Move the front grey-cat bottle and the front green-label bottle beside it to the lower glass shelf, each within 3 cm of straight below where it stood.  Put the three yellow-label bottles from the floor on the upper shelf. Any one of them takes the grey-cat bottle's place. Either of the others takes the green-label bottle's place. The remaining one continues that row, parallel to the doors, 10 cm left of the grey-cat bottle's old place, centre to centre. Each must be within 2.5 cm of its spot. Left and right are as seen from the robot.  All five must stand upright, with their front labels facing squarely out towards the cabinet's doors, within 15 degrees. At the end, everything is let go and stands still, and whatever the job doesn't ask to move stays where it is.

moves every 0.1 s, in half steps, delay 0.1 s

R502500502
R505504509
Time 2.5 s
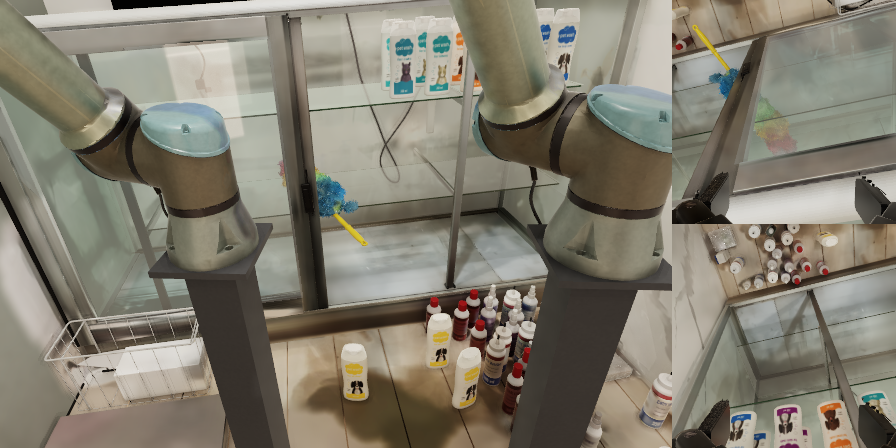C530 R618497472503589546401497511088 L438495494505589545401499512088

R510508517502498498500
R513512528502498496500
R515516538503498494500
R516520548503498492500
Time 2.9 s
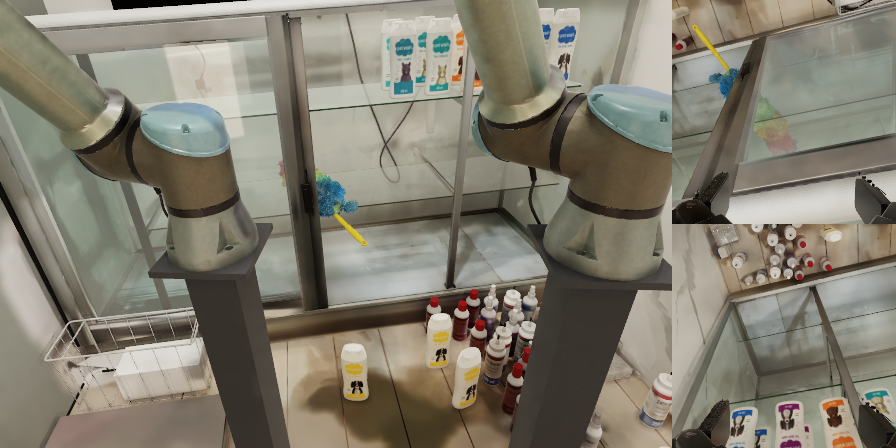C530 R620498476504588547401499510088 L438495494505589545401499512088

R517526559505496493500
R514530566507496493500
R511536574507496493500
R506540579509496491500
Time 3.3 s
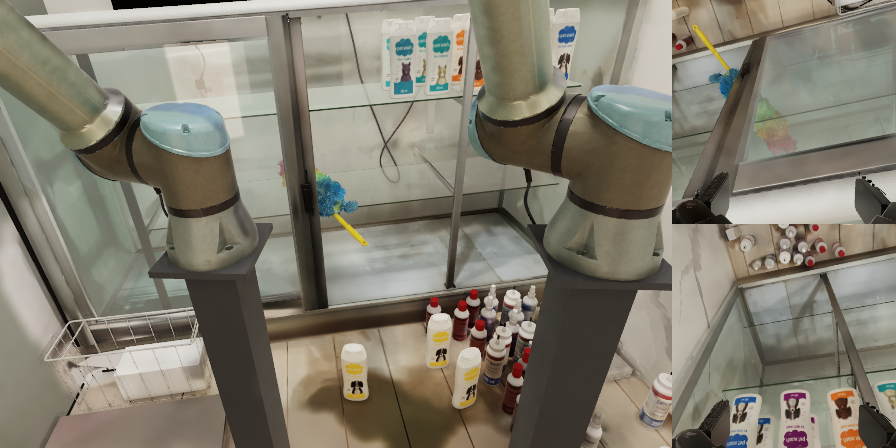C530 R622503487507586550400503508088 L438495494505589545401499512088

R499544585509496491500
R489546589511496491500
R478548592513496492500
R466552590515494492500
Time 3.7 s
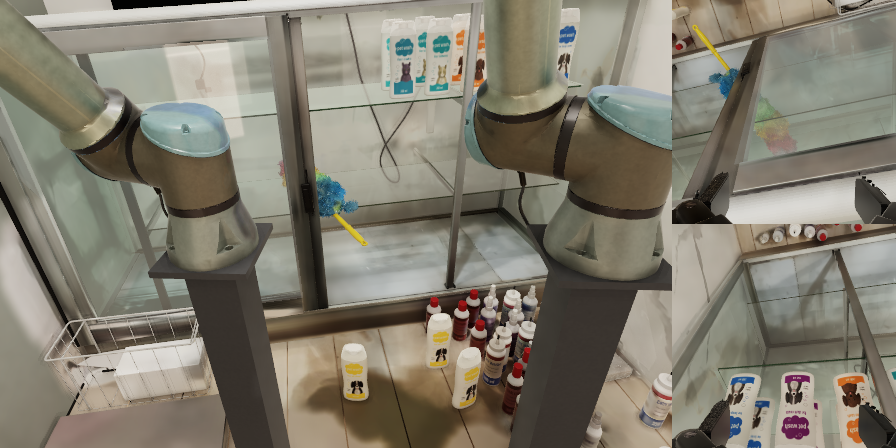C530 R622510502511582556401509506088 L438495494505589545401499512088

R456554589515494492500
R445558586517494494500
R435558580519494496500
R424558573519494496500
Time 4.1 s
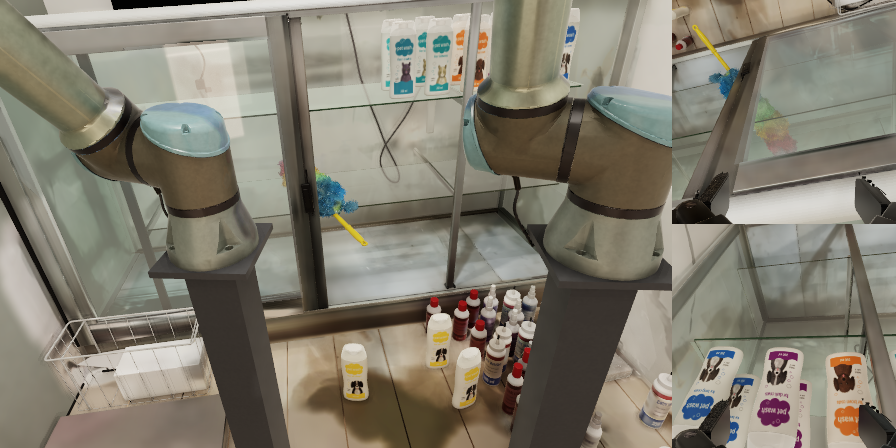C530 R614520518512575565401513504088 L438495494505589545401499512088

R413556563518494498500
R404556554520494499500
R400556544522494501500
R397552533522494503500
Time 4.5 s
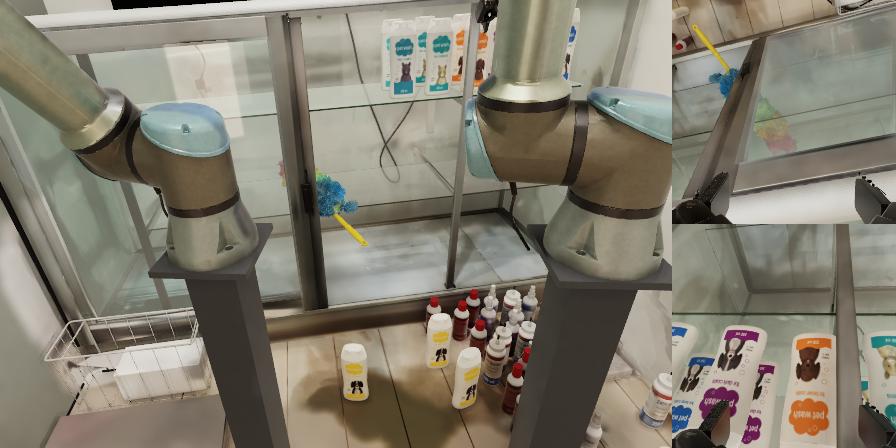C530 R598530530510566575401514501088 L438495494505589545401499512088

R395550521520494505500
R394546509520492505500
R395544499520492505500
R401538489519492507500
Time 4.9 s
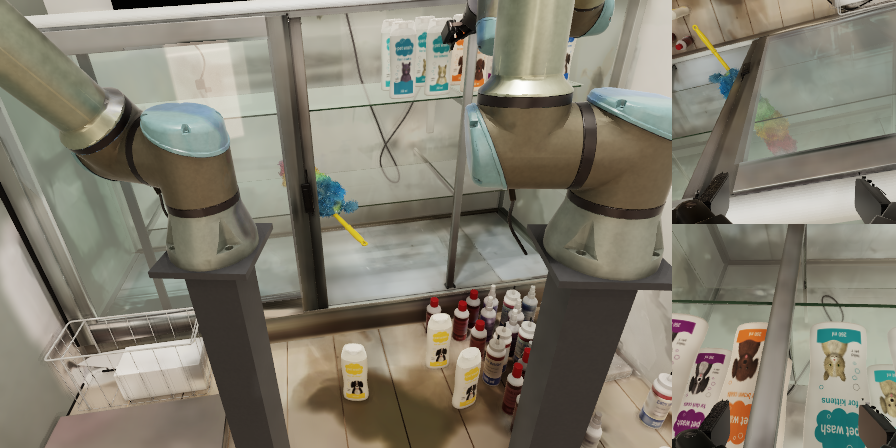C530 R579538534505555583401511499088 L438495494505589545401499512088

R404534482519494508500
R410530476517494508500
R417528473517494508500
R425522470515494508500
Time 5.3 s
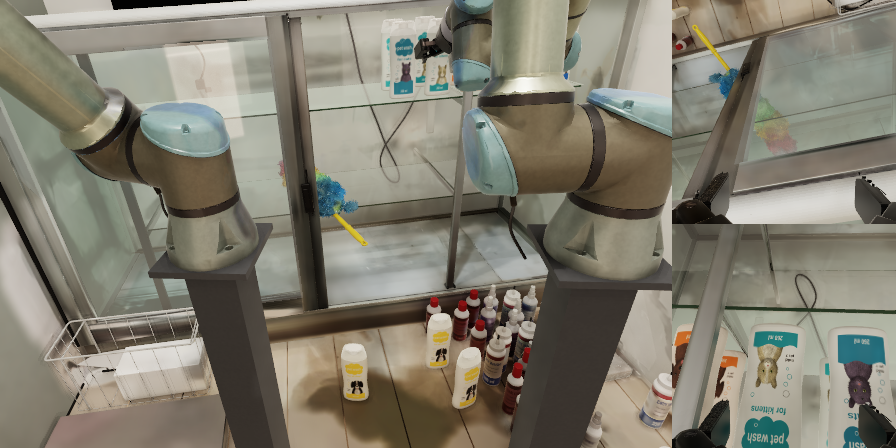C530 R561544530499545589400507496088 L438495494505589545401499512088

R434520467513494510500
R444516469509494507500
R453514472509496507500
R463510477507496505500
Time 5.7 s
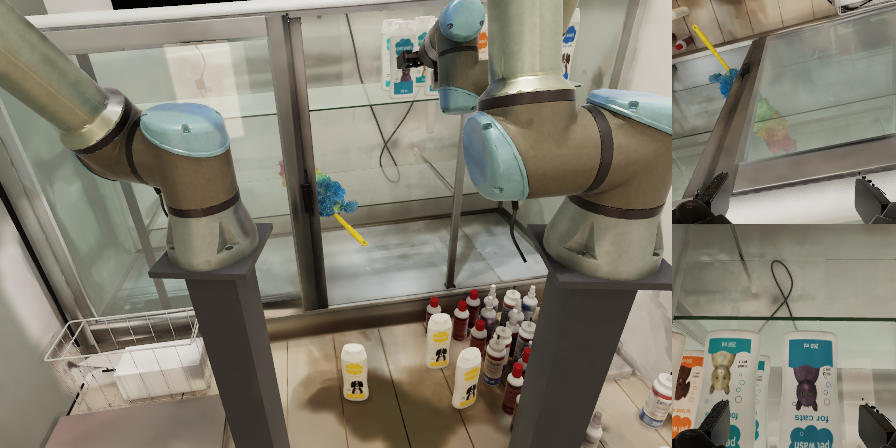C530 R550547525494537593400502492088 L438495494505589545401499512088

R474508481505498505500
R485504488
R493502495
hold
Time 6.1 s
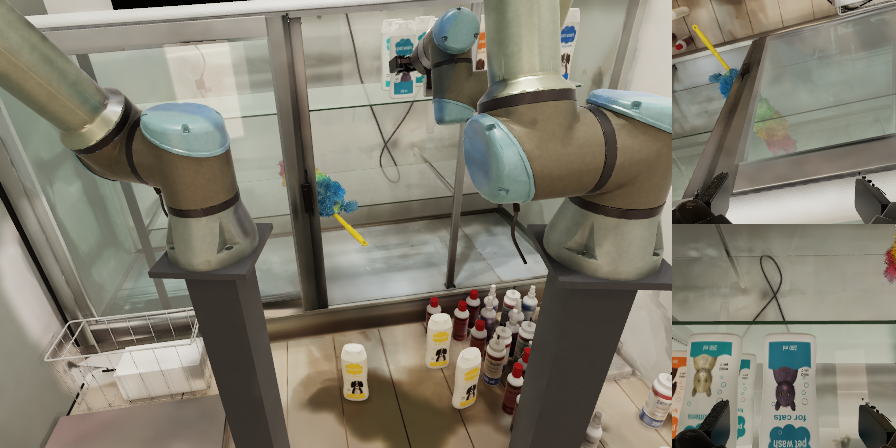C530 R545548522492534594400500491088 L438495494505589545401499512088

hold
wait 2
R498504512
R499504524
R498504532
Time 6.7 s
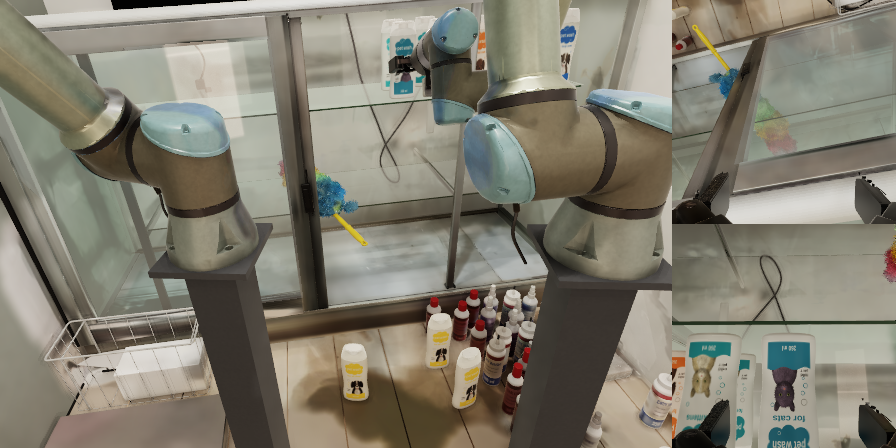C530 R545549523492534594400500491088 L438495494505589545401499512088

R498504532
R496504532
R498504530
R498504530
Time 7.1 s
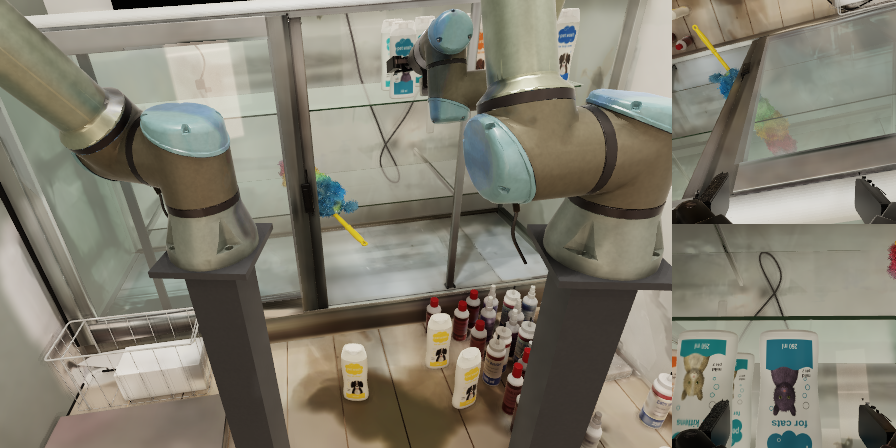C530 R544549529492534594400500491088 L438495494505589545401499512088

R498504530
R498504532
R498504532
R498506534
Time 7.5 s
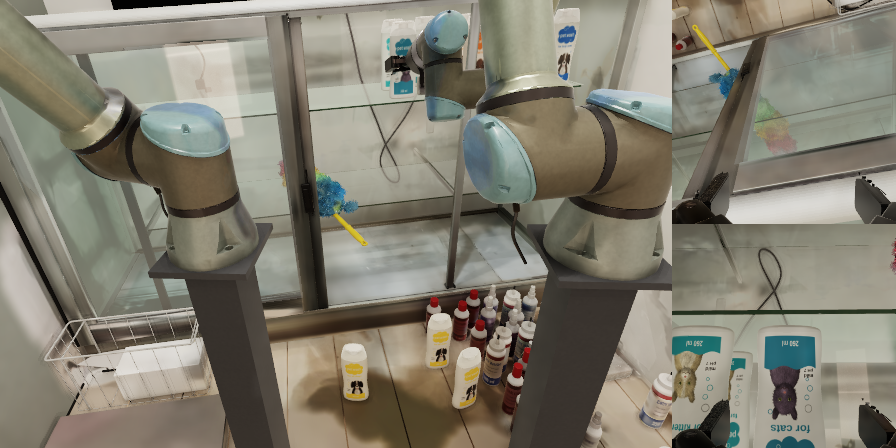C530 R544550534492534594400500491088 L438495494505589545401499512088

R498504530
R498504530
R498504530
R498504534
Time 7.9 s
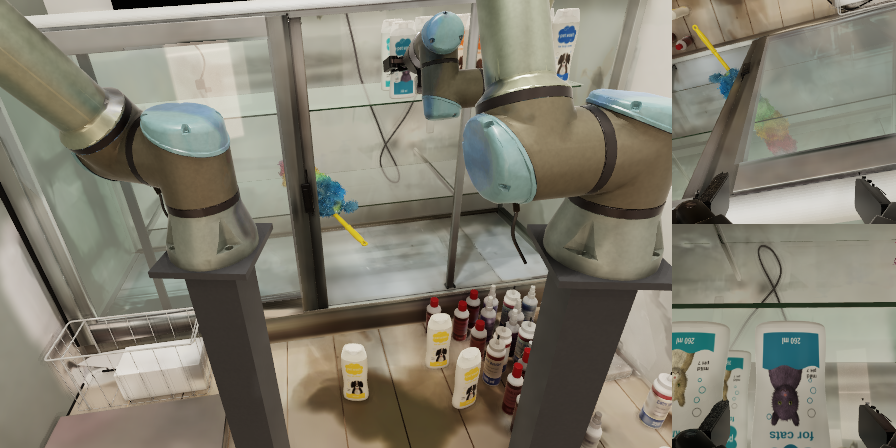C530 R543550540492534594400500491088 L438495494505589545401499512088

R498504532
R498504532500502500500
R498504530
R498504530
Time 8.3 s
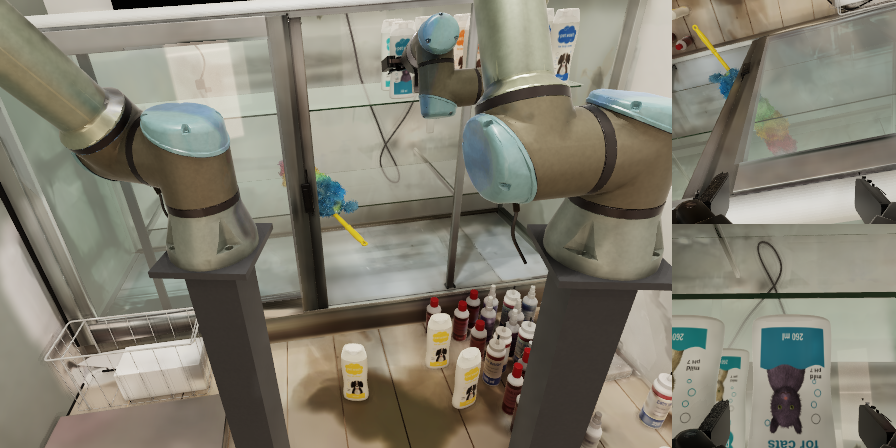C530 R543551546492534594400500492088 L438495494505589545401499512088

R496504530
R496506532
R498504532
R498504532
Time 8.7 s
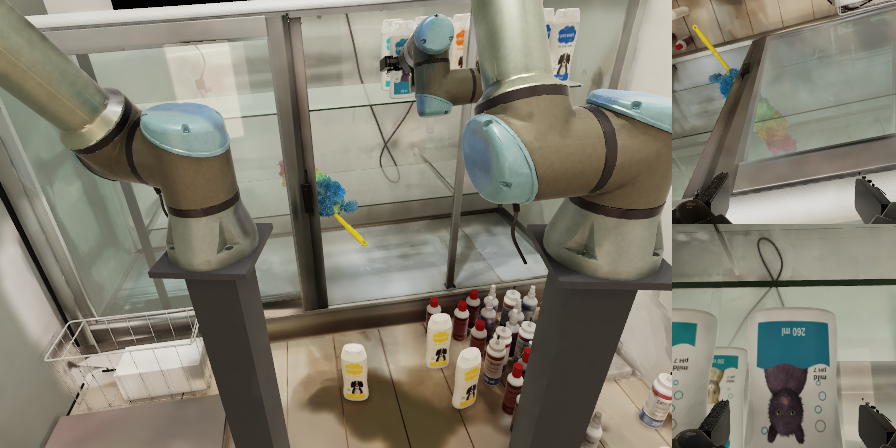C530 R542552551493534594400500492088 L438495494505589545401499512088

R498504530
R499504526
R499504520
R500502512500500500474
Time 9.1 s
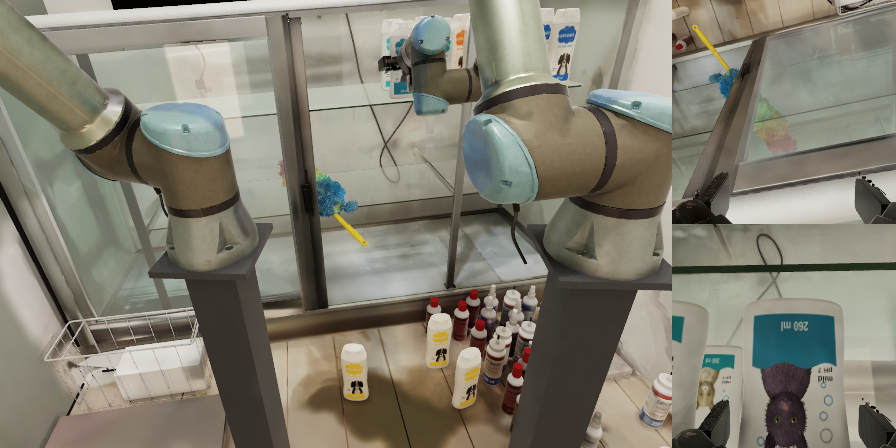C530 R542552556493534594400500492088 L438495494505589545401499512088

R499502506500500500474
R500500500500500500475
R500500500500500500491
R500500500500500500492
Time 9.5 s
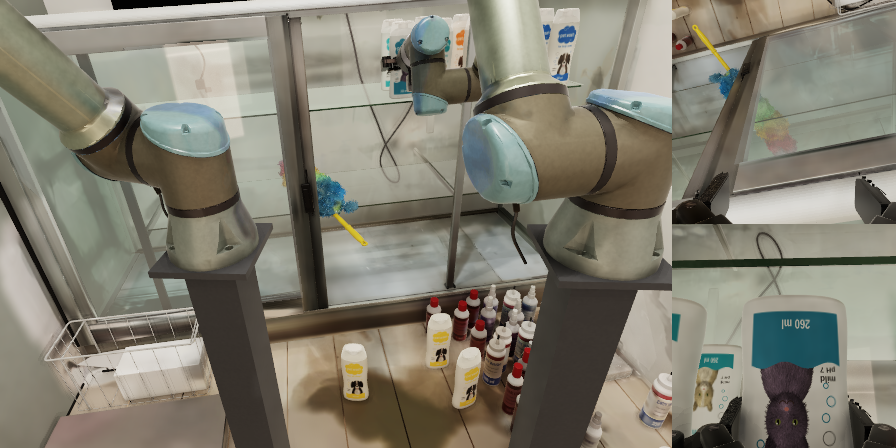C530 R542552557493534594400500492070 L438495494505589545401499512088

R500500500500500500492
R500496500
R500494500
R500490500
R500486500
R502488488
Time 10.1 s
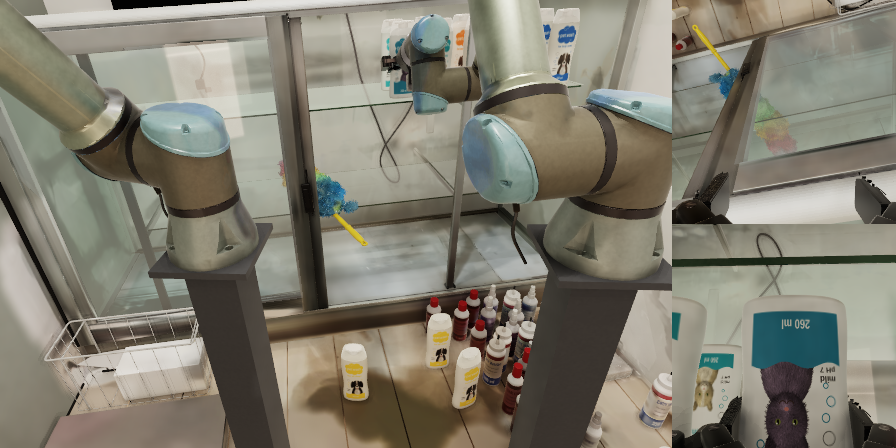C530 R542552557493535594400500492070 L438495494505589545401499512088

R503492476
R502494466
R502494466
R502494468
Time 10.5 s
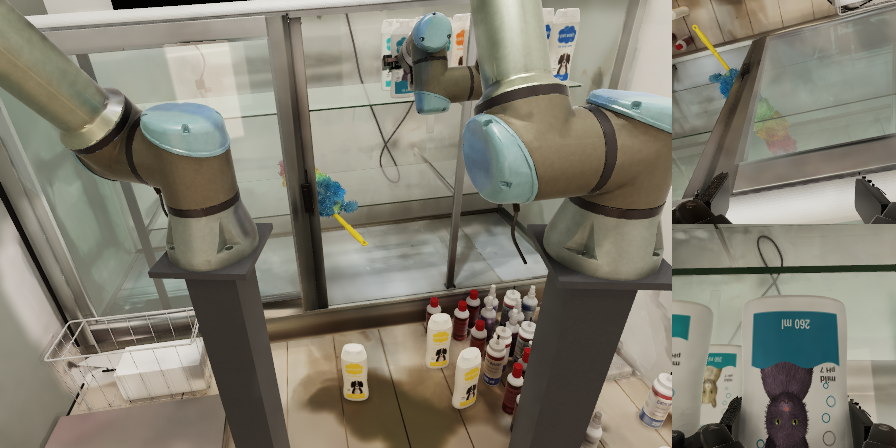C530 R542551553493535593400500492070 L438495494505589545401499512088

R501494474
R501494474
R502494470
R502494466
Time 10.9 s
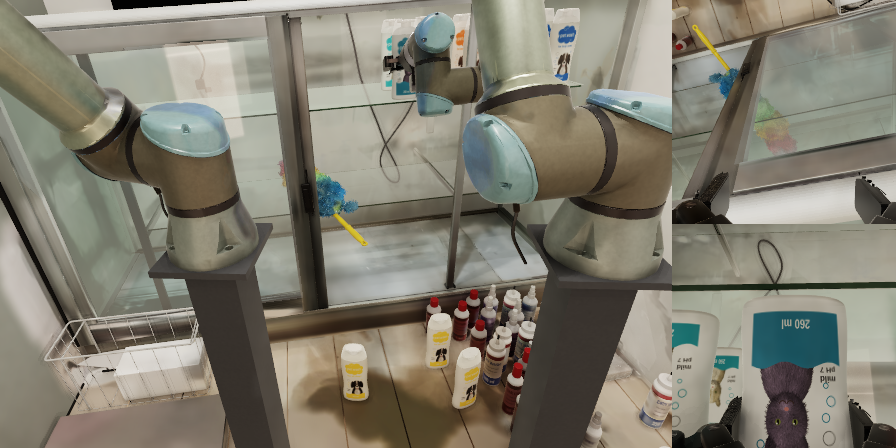C530 R542551548493535593400500492070 L438495494505589545401499512087

R502494468
R502496470
R504496472
R502482466
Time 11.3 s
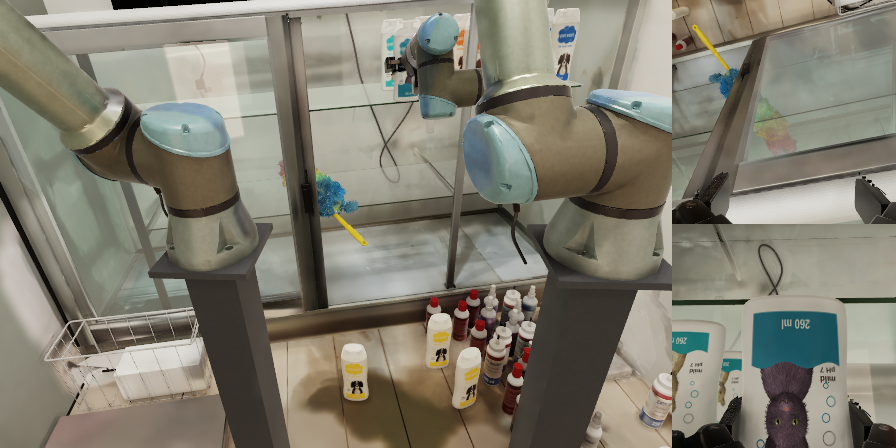C530 R543551542493535593400500492070 L438495494505589545401499512087

R503470458
R504462452
R504464450
R502476468
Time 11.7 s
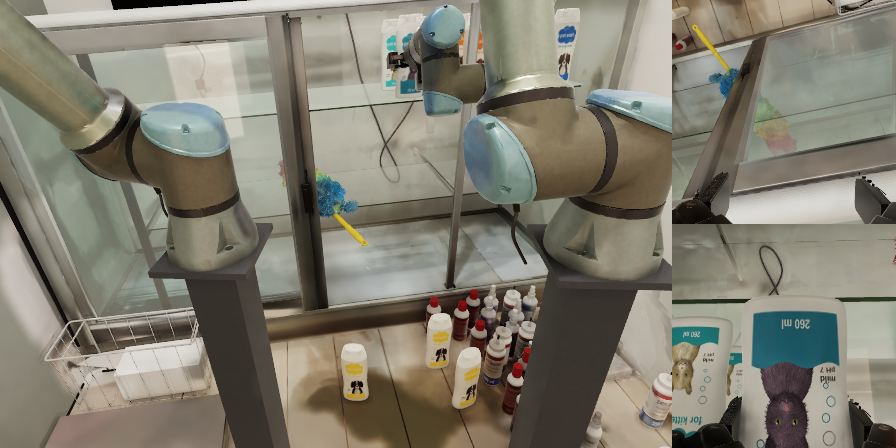C530 R544547535493535594400500492070 L438495494505589545401499512087

R500486486
hold
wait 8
R500510502
R499534510
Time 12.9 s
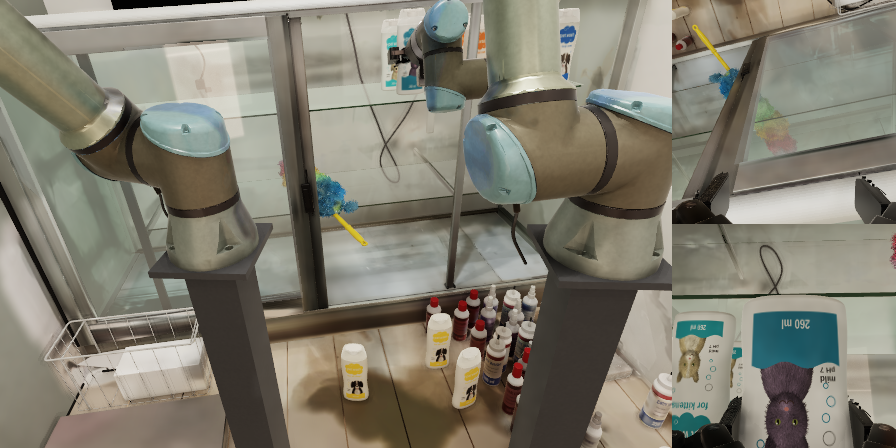C530 R544545532493534594400500492070 L438495494505589545401499512087

R496572516500498500490
R495610520498494500490
R494638515498492500490
R497658508498492500490
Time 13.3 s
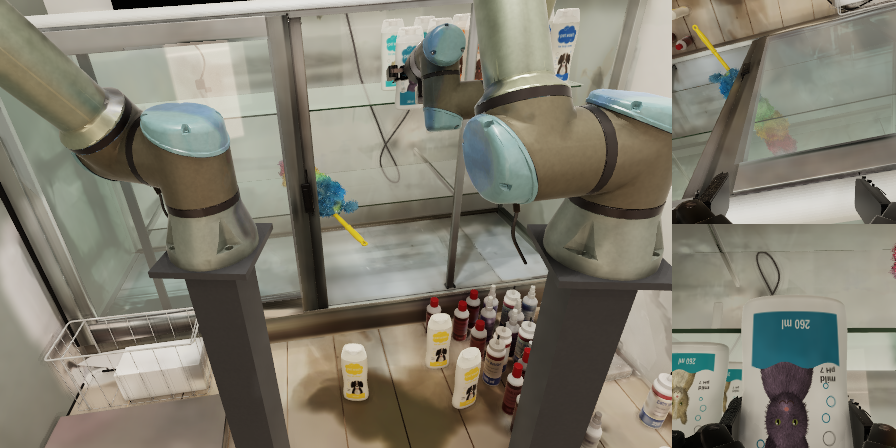C530 R543558535491534594400500490070 L438495494505589545401499512087

R497666492500492500490
R501666478500492500490
R500654468500492500490
R501632462498494500490
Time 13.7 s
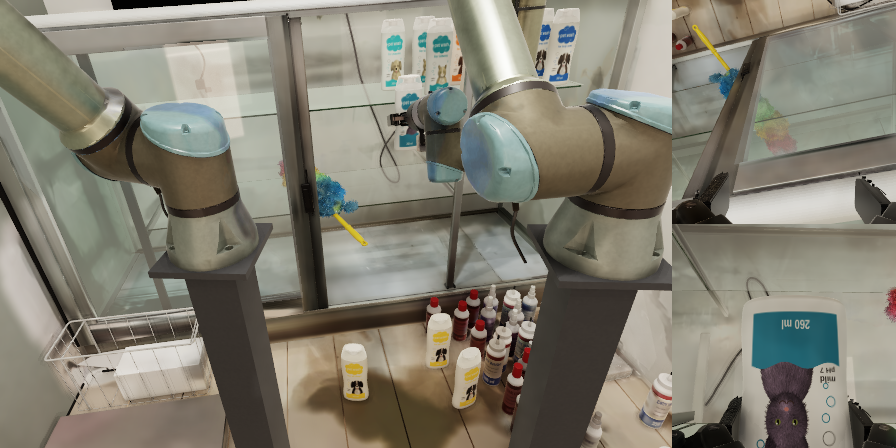C530 R542587533486534593401500485070 L438495494505589545401499512087

R501602464
R501566474500496500490
R502532488
R501510496
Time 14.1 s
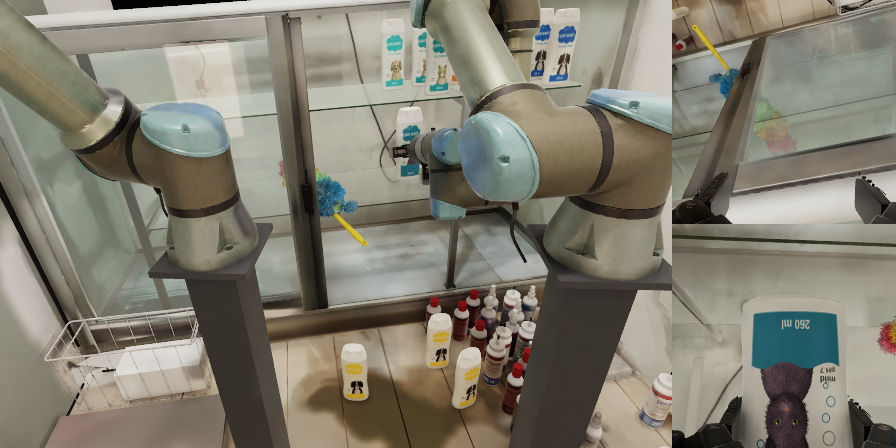C530 R542603527483534593402500482070 L438495494505589545401499512087

hold
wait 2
R498514514
R493540552
R485576599
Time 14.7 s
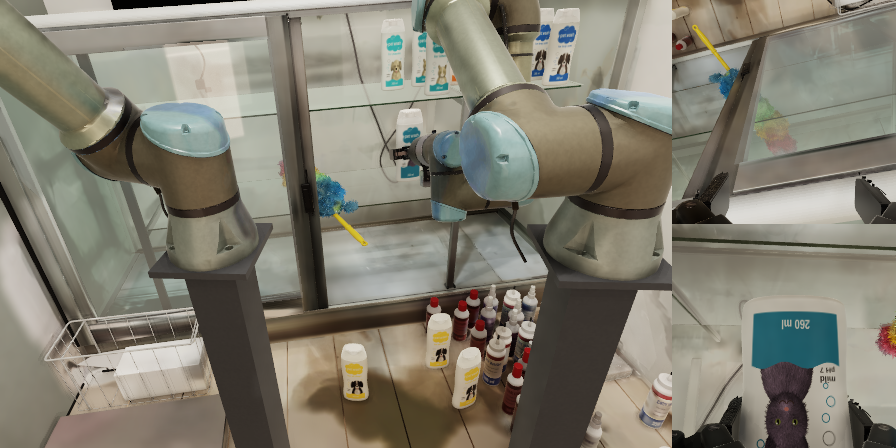C530 R542605529483534593402500482070 L438495494505589545401499512087

R477598632
R474602638
R477586620
R484560581
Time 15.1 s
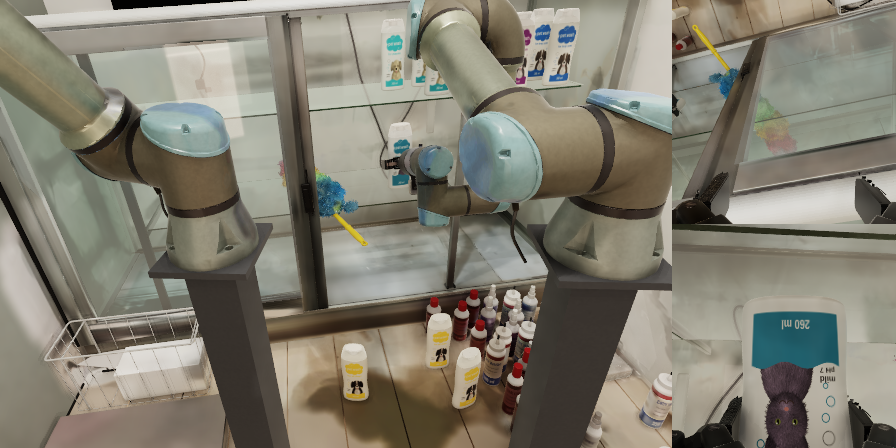C530 R538621552483533593402500482070 L438495494505589545401499512087

R491530537
R497510508
hold
hold
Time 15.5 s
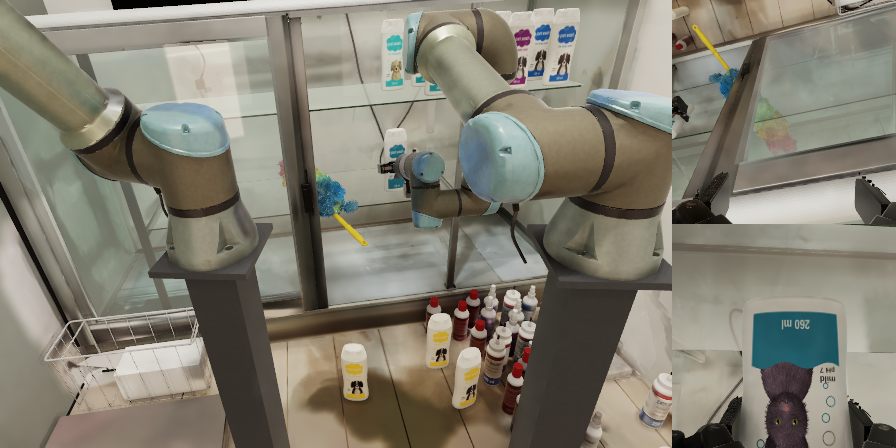C530 R537626559483534593402500482070 L438495494505589545401499512087

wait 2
R500510498
R500516500
R500514500
R500506500
R500502500500502500514
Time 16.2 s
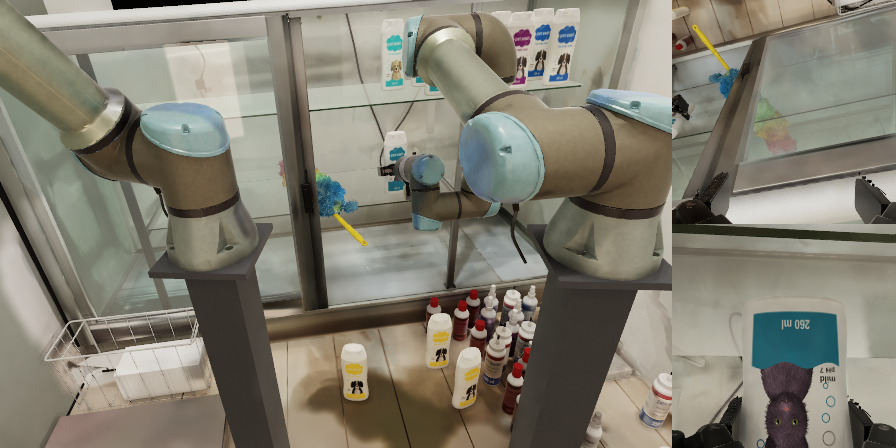C530 R537628559483534592402500482070 L438495494505589545401499512087

R500502500500502500512
R500500500500500500512
hold
R505488478
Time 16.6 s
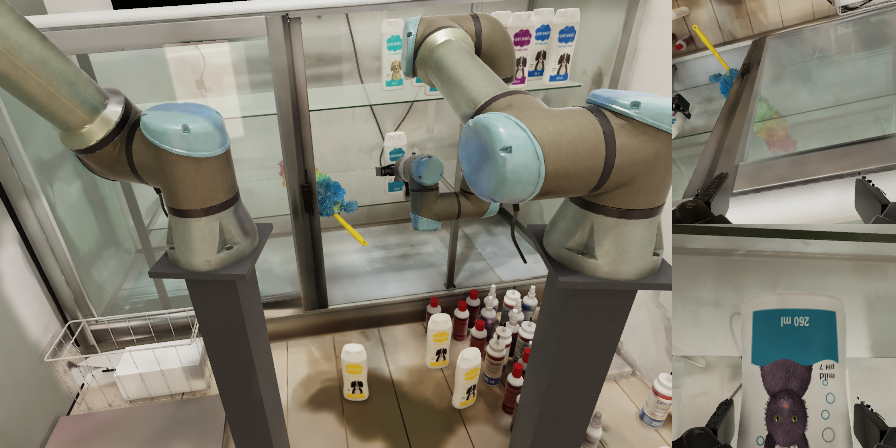C530 R537628559483534592402500482082 L438495494505589545401499512087

R507474461
R512460439
R512454435
R517448430500504500500
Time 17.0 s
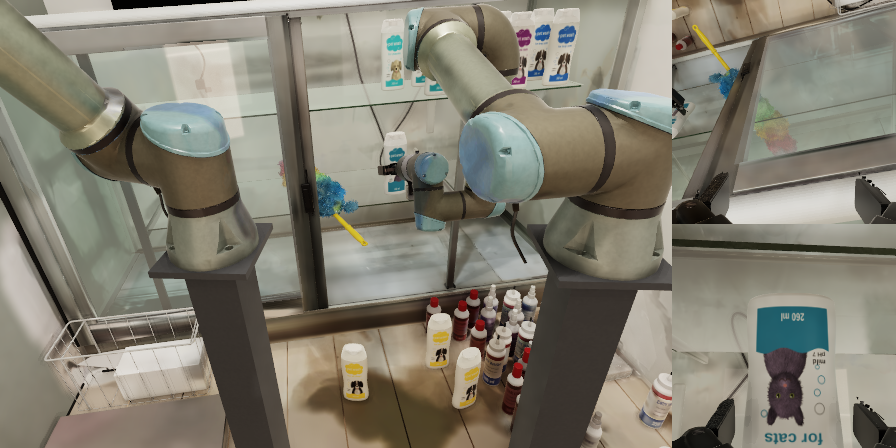C530 R538624551483534592402500482082 L438495494505589545401499512087

R517444430
R528436441500520500500
R534430452500530500500
R541424467500542500500
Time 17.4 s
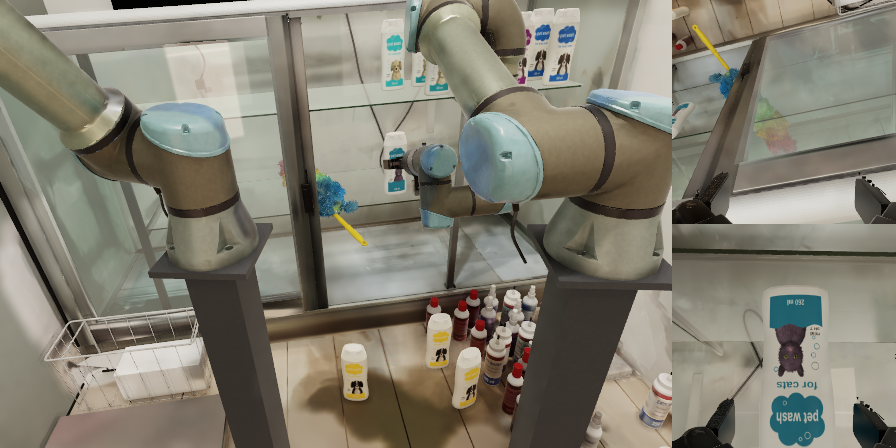C530 R542614539490535593401500489082 L438495494505589545401499512087

R542428473500542500500
R541430477500544500500
R541430477502544500500
R539418477500542500500
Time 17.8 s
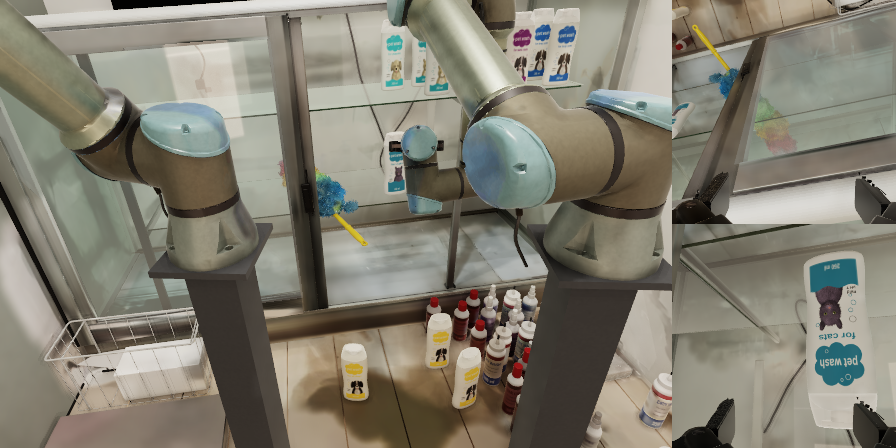C530 R550601534515535593401500516082 L438495494505589545401499512087

R539406477500542500500
R528386483500530500500
R517376490502518500500
R508370501
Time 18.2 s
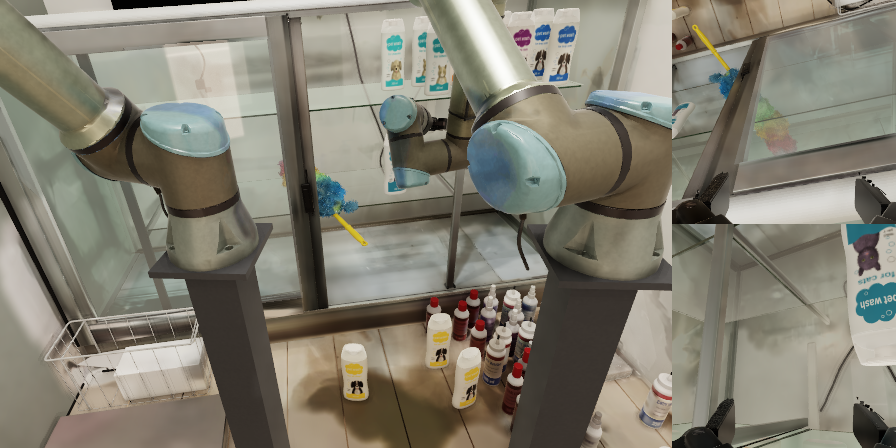C530 R556584531536535587408500538082 L438495494505589545401499512087

R507372509
R511378526
R517384539
R517410539
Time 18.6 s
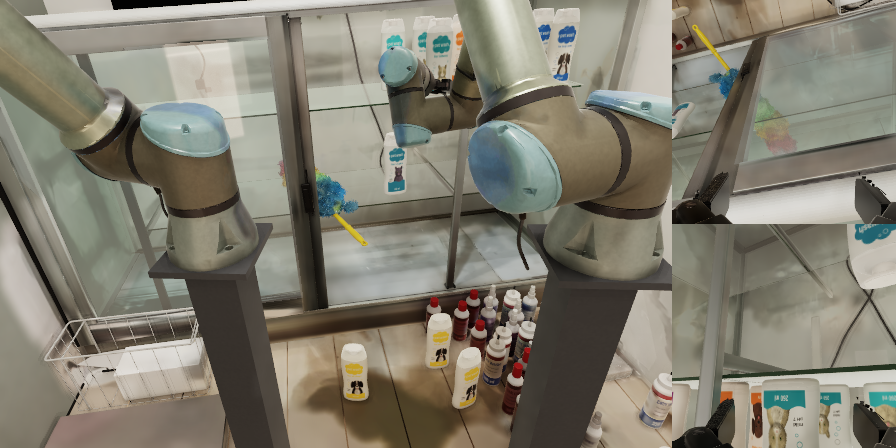C530 R558561533537534586408500540082 L438495494505589545401499512087

R514430532
R506466517
R503484508
hold
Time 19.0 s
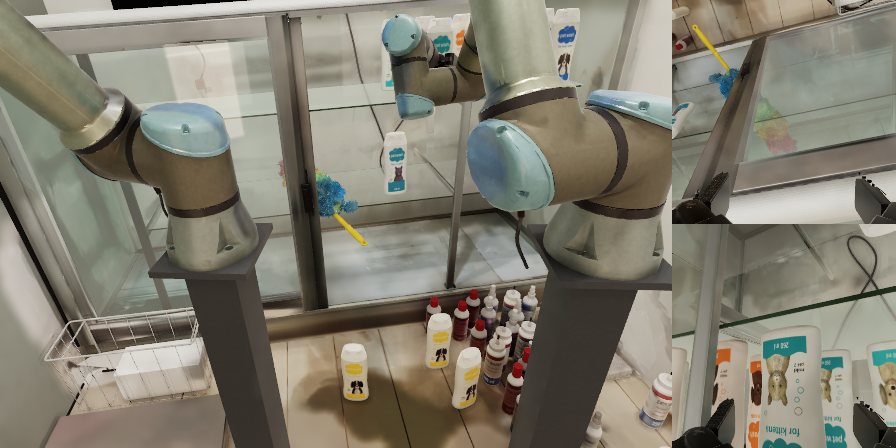C530 R560550538537534586408500540082 L438495494505589545401499512087

hold
R505500511
R509502521
R514502530
R514504530
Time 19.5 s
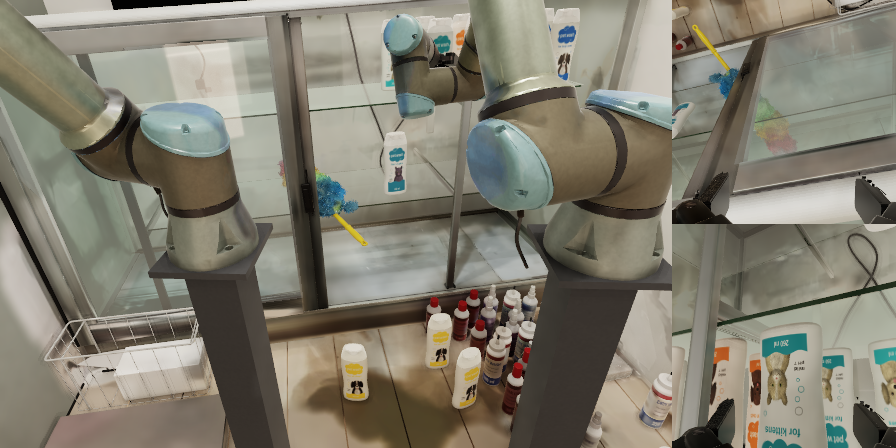C530 R561550540537534586408500540082 L438495494505589545401499512087

R512504530
R512506530
R512504532
R514504532
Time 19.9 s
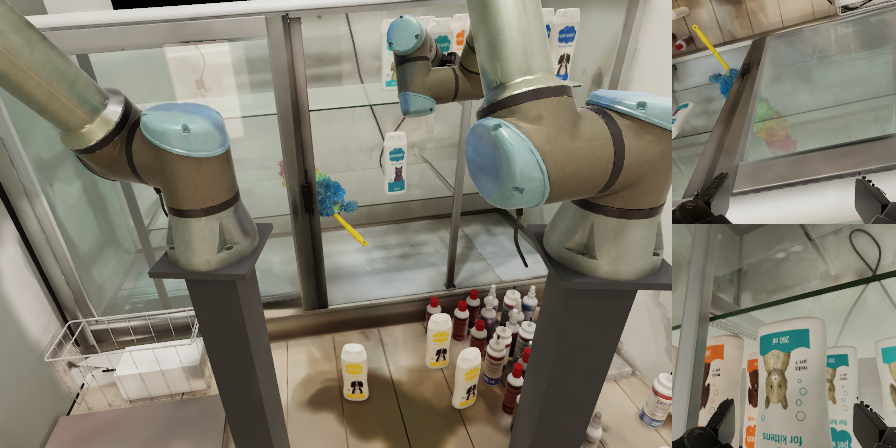C530 R563551546537534586408500540082 L438495494505589545401499512087

R514504530
R513506528
R512504530
R512504532
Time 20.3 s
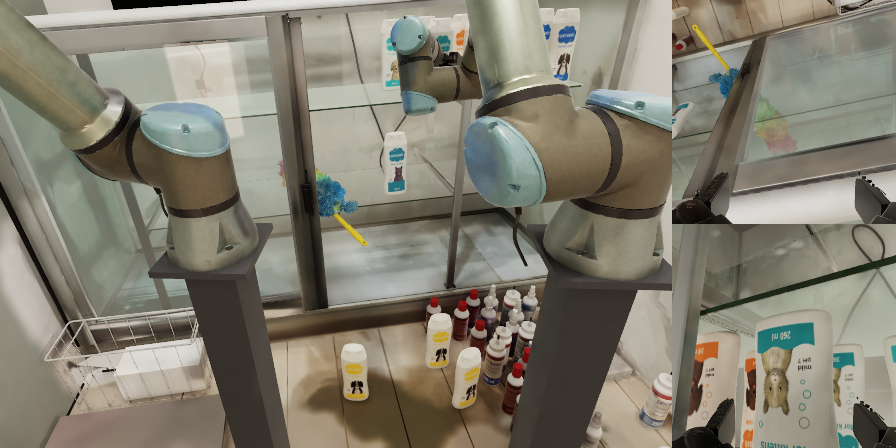C530 R566552551537534586408500540082 L438495494505589545401499512087

R514504532
R514506530
R513506528
R511504524
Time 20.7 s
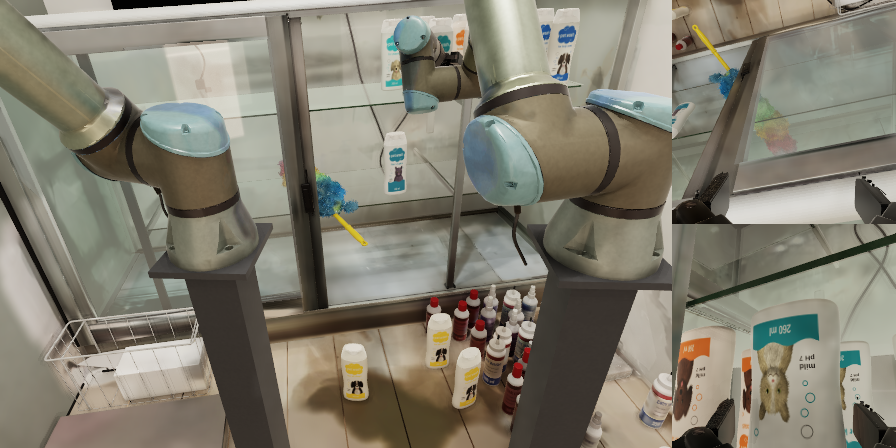C530 R568552557537534586408500540082 L438495494505589545401499512087

R509504521
R506502513500502500475
R501502506498502500475
R500500500498502500475
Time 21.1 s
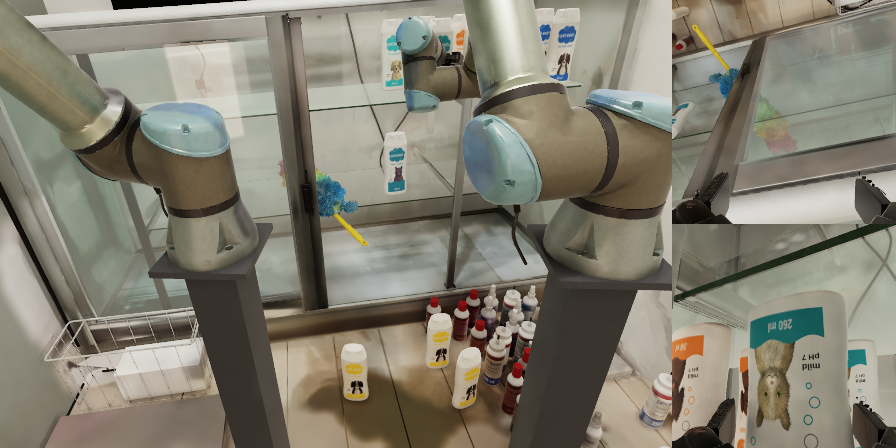C530 R570553560538534586408500540073 L438495494505589545401499512087

R500498500500500500491
R500498500500500500492
R500498500500500500492
R500496500500500500493
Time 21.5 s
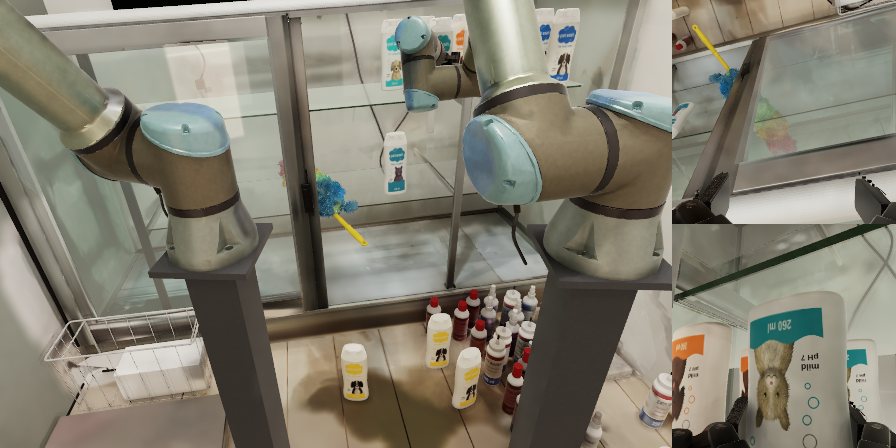C530 R570553560538534586409500541064 L438495494505589545401499512087

R500492500
R500488500
R500486500
R495490489
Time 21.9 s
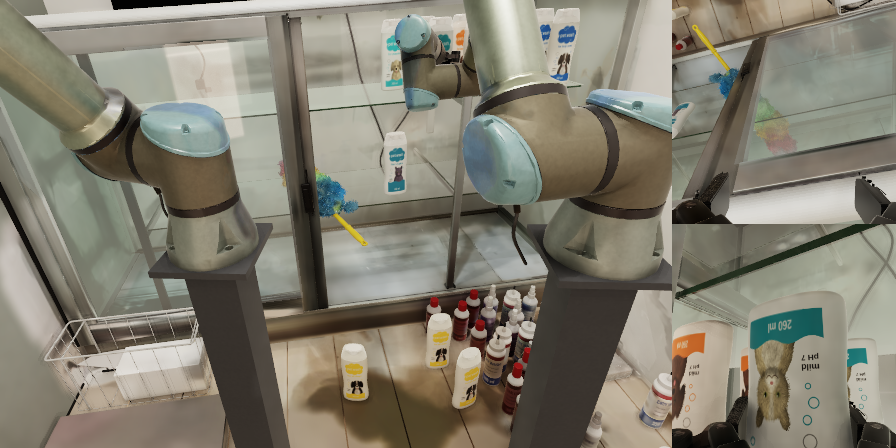C530 R570552560538535586409500541064 L438495494505589545401499512087

R491494477
R486496468
R486494470
R489496478
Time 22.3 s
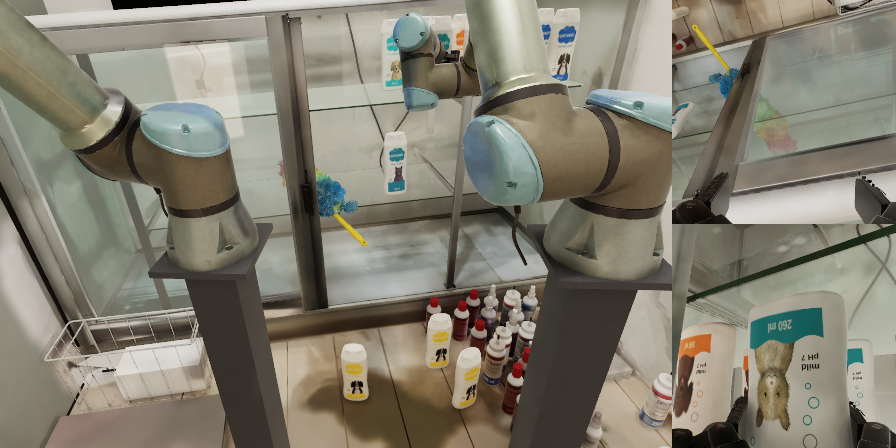C530 R568551556538535586409500541064 L438495494505589545401499512087

R489496476
R489496474
R486494470
R488496470
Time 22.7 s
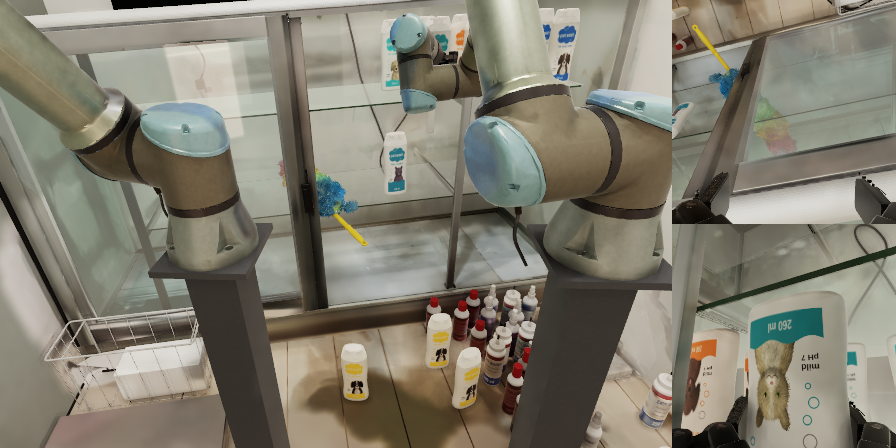C530 R566551552538535586409500541064 L438495494505589545401499512087

R489496476
R491496477
R489494476
R488496470
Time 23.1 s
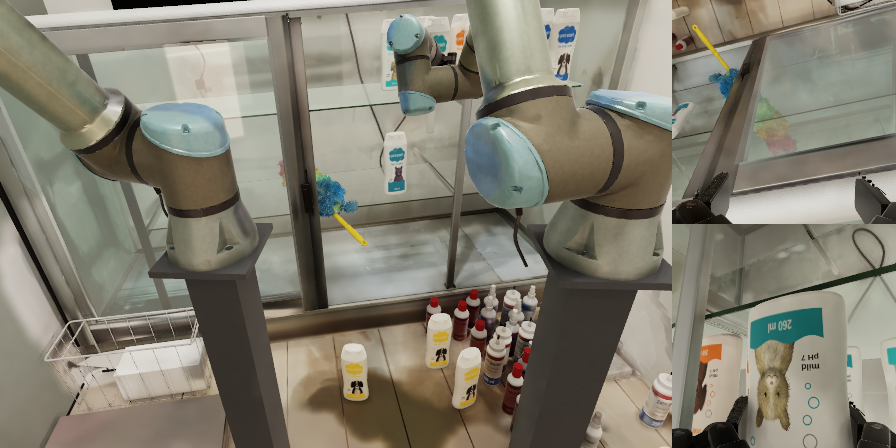C530 R564551547538535586409500541064 L438495494505589545401499512087

R487496472
R489496476
R486484470
R483472461
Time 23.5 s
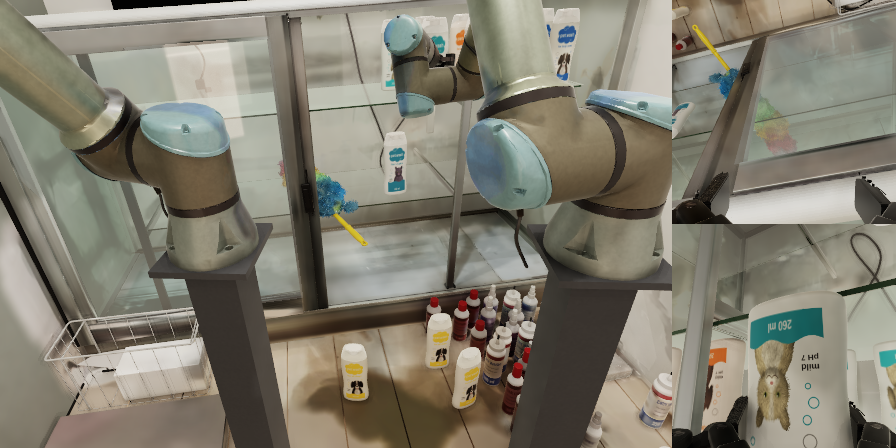C530 R561551542538535586409500541064 L438495494505589545401499512087

R480464455
R480464455
R487476472
R496488487
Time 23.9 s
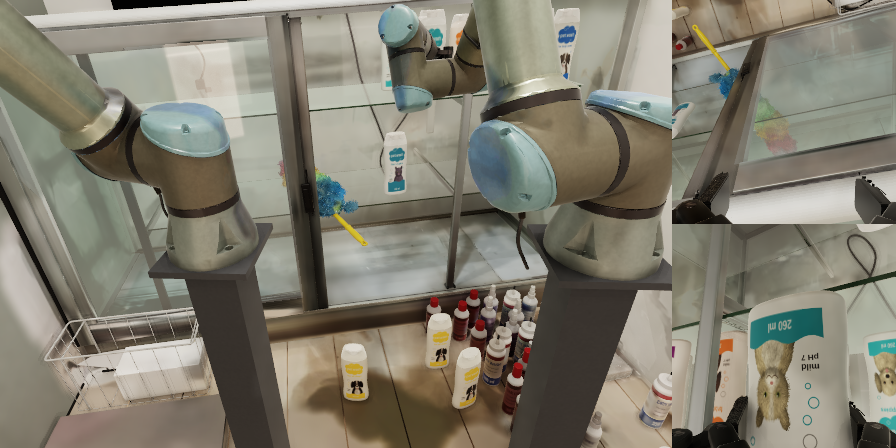C530 R558546535538534586409500541064 L438495494505589545401499512087

hold
hold
R498512502
R494548503
R486598502
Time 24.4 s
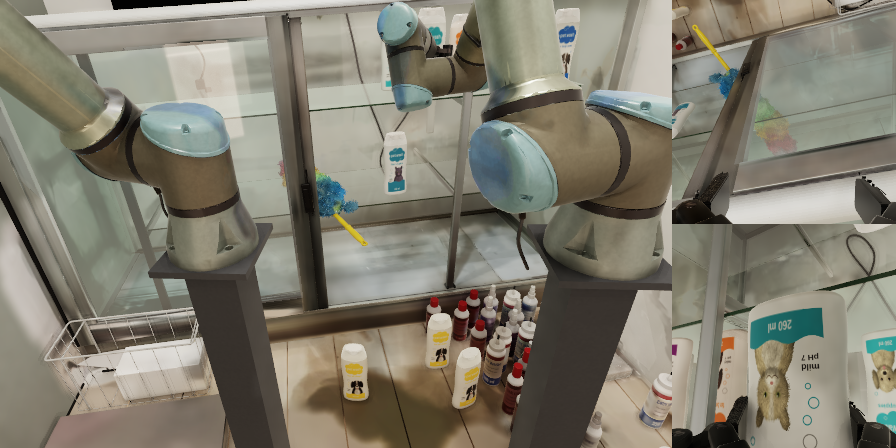C530 R558546534538534586409500541064 L438495494505589545401499512087

R480644495500502500490
R480676483
R484690468500504500490
R490688454
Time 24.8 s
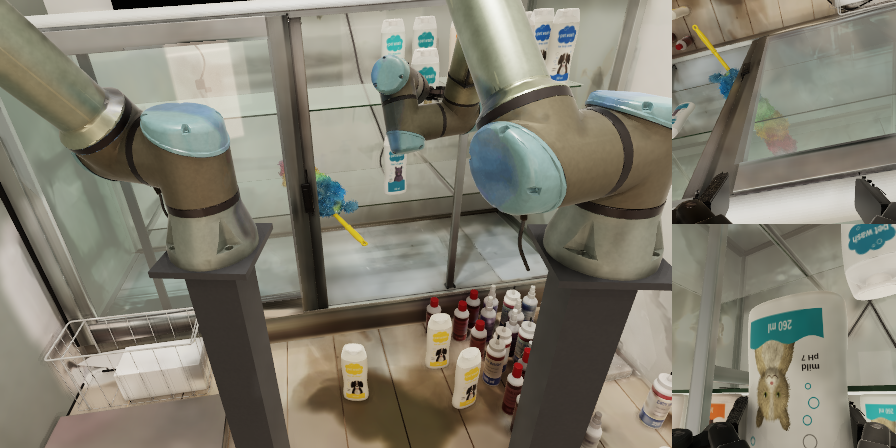C530 R555572533539534585409500542064 L438495494505589545401499512087

R495668445500504500490
R501636448
R501586462
R500538482
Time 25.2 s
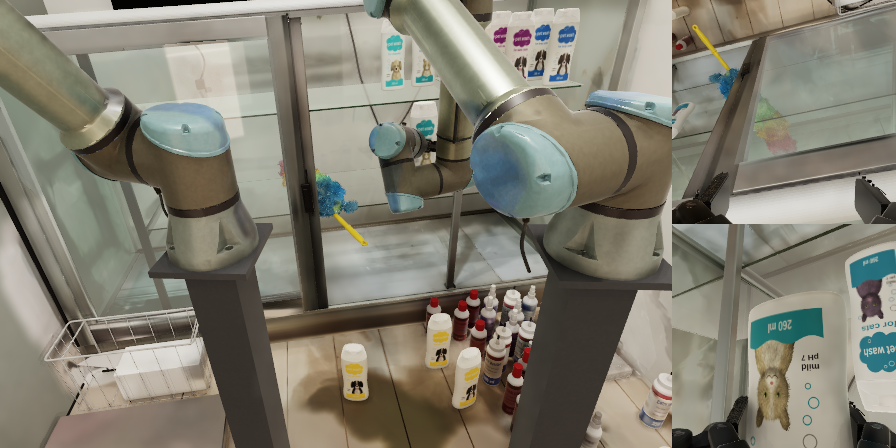C530 R554601524541535585410500543064 L438495494505589545401499512087

R501508496
hold
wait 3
R505514521
R523548572
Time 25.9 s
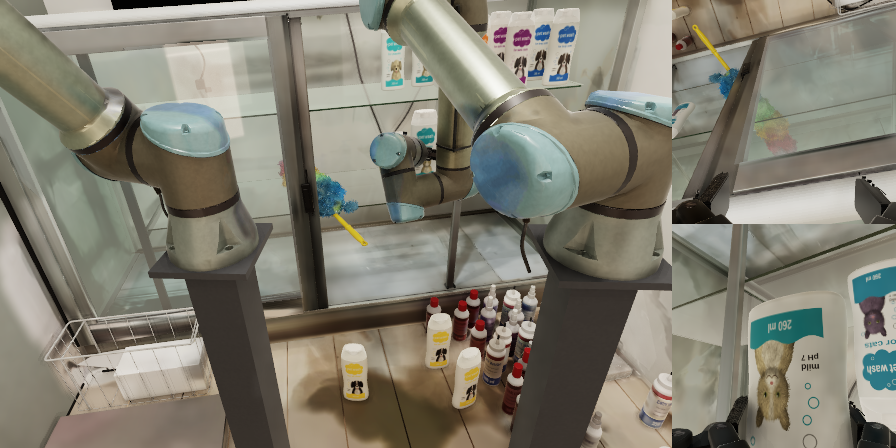C530 R554604523541534585410500543064 L438495494505589545401499512087

R550588631
R576614665
R583610652500502500490
R567580603
